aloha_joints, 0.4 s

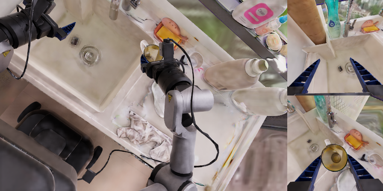R joints -51 -52 26 -95 108 -68 80, 525 -127 136, 45 49 -75, 73 -68 0, 75. L joints -4 10 6 -138 -167 -79 -84, 441 230 110, 82 -9 -56, -14 -99 -4, 102. Camera 245 -72 848, 18 -16 -97, 58 -78 24
[-0.064, 0.170, 0.108, -2.411, -2.907, -1.374, -1.472, 1.00, -0.895, -0.912, 0.450, -1.656, 1.887, -1.191, 1.391, 0.74]

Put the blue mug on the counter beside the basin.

[-0.064, 0.170, 0.108, -2.411, -2.907, -1.374, -1.472, 1.00, -0.928, -0.917, 0.418, -1.449, 1.796, -1.185, 1.190, 0.57]
